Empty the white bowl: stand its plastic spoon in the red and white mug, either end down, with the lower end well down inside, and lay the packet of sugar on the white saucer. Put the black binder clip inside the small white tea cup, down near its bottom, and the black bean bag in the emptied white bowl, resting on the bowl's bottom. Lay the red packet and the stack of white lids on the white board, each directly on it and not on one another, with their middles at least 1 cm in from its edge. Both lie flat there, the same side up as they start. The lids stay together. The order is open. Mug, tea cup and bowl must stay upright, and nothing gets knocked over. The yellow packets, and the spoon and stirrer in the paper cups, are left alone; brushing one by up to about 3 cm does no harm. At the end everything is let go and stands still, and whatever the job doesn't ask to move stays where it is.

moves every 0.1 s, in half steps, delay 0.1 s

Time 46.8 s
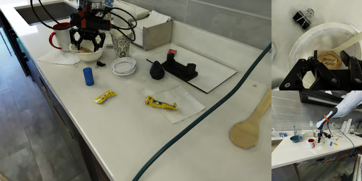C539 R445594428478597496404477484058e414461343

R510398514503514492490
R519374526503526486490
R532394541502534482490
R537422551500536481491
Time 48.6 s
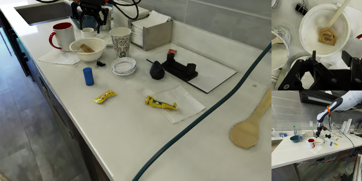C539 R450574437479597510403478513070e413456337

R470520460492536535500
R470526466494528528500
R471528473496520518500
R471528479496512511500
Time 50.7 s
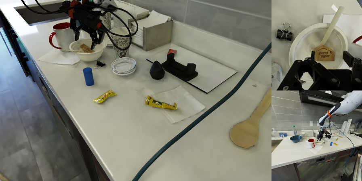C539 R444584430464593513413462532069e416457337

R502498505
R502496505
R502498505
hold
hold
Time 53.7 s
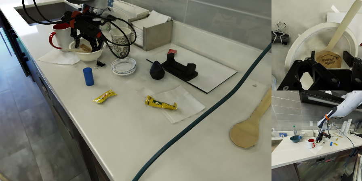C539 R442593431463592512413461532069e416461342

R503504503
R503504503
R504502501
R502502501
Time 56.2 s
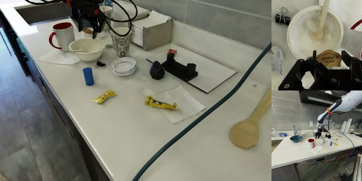C539 R448574441475595519412470537062e414456337

R558494571501518479490
R561506579499518478490
R562516583499518478490
R560518583499516478490
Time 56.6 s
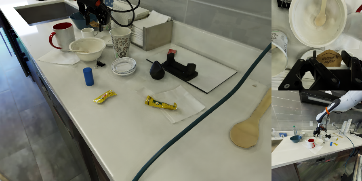C539 R454573449484596521413476543062e413459340

R554516574500514481490
R543512560499512485490
R538510549500510487490
R534510542500508489490
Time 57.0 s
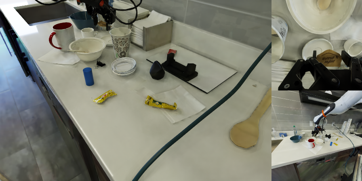C539 R460576458493597523414482548062e413465347

R530508536500508489490
R527508531500506489490
R524506529499506491490
R519502524500504494490
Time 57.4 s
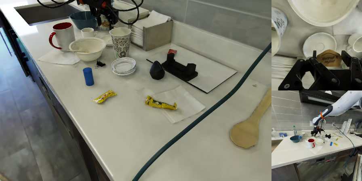C539 R464578462497597523415485550062e413469351

R516504521500504494490
R516508516500504494490
R514510515500504494490
R512508513499504496490
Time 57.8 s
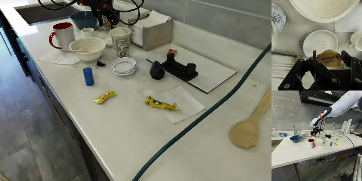C539 R465580464498597524415486551062e413471352

R511502510
R509498510
R507494509
R507494509
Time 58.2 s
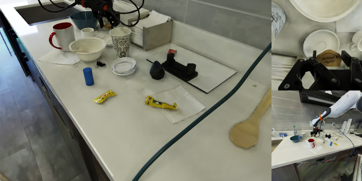C539 R465581464499597524415486551062e413472353

R508494507
R506496506
R503498503
hold
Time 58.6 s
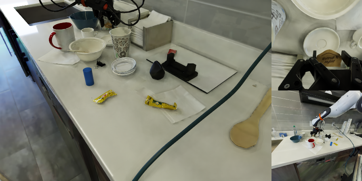C539 R466580465500597524416487552062e413472353

hold
hold
hold
hold
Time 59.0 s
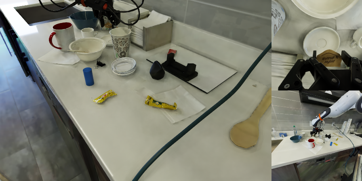C539 R466580465501597524416488552062e413473354

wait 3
R501520498
R501536496
R503546499
R502548501
R502542505
R503534510
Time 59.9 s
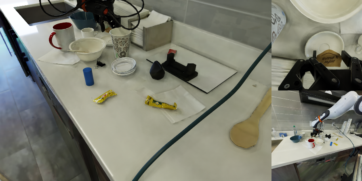C539 R466586463501598521416489553062e413474355

R502526511
R502522513506500502490
R502520513508500503490
R499520515508500503490
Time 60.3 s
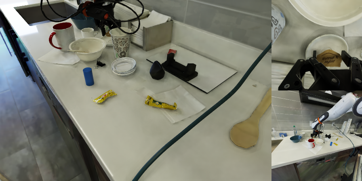C539 R467590463502598520416491553062e413476356

R499520515508500503490
R499514515508500503490
R500510513508500503490
R500504513508500503490
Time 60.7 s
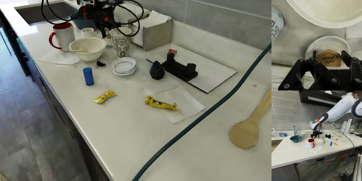C539 R467593463502598520416491553062e413478357

R500502513508500503490
R500500513508498503490
R500500513508498503490
R500502511506498502490
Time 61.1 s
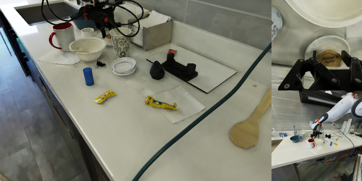C539 R466593464502598521416490553062e413478357

R500502506
hold
hold
hold
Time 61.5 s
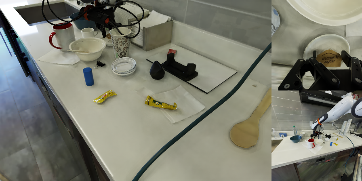C539 R467593465501597523416488552062e414478357

R500500500500500500514
R501500498500500500507
R501500498500500500507
hold
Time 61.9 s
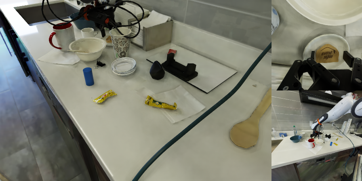C539 R466593465501597523415488552069e414478357

hold
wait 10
R499464496
R498428495
R482394466504500495500
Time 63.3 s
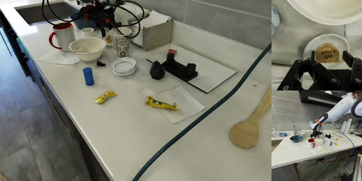C539 R467592465501597524416488552069e413476356

R465372437505498491500
R446390407501498490500
R435414388501498490500
R434440379501500492500
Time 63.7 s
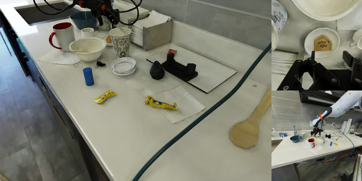C539 R464575461505596529414490550069e410466348

R447464397500502494500
R450474395500502494500
R450478395501502492500
R446478390503502492500
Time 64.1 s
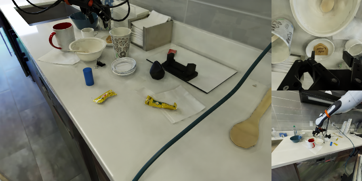C539 R458571449509595530413493549069e405456338

R450480406
R447478405503502497500
R448478401504502495500
R444480395505502493500
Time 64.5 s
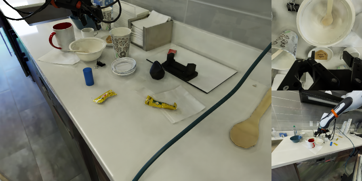C539 R452569439514594532413496548069e404449328

R447484409
R441486407504502499500
R443488408506502500500
R445490409507502498500
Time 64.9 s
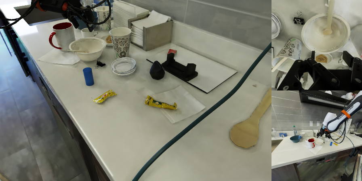C539 R447568429518593533412500548069e404445318

R448492418506502502500
R453494428505502504500
R460496439505502504500
R468498446
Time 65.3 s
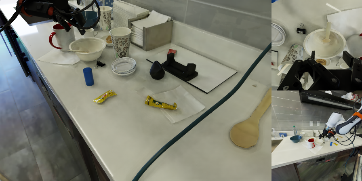C539 R441567420520592535412501547069e408442308

R475500451504502501500
R479500459
R480500466
R483504471
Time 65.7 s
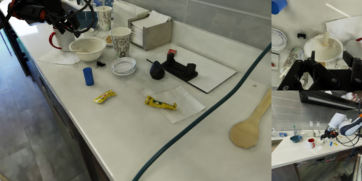C539 R438567414520591536412500547069e411441303

R486508474
R488512474
R489512477
R492508480
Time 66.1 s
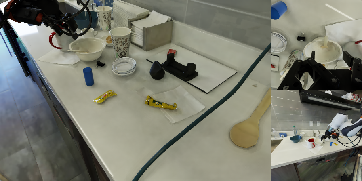C539 R437569413519591536412500547069e411441301

R495504485
R496502488
R496500488
R496500488
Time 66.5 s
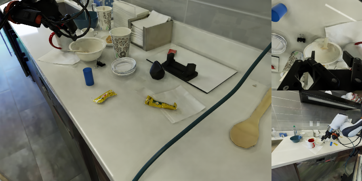C539 R436569412519591536412500547069e411441301

R498500489
R499498491
R498498495
hold
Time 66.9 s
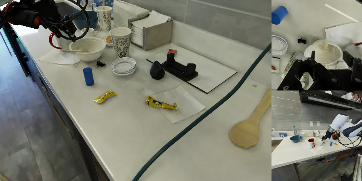C539 R436569410519591536412499548069e411441300

hold
hold
hold
hold
R505520504501490498468
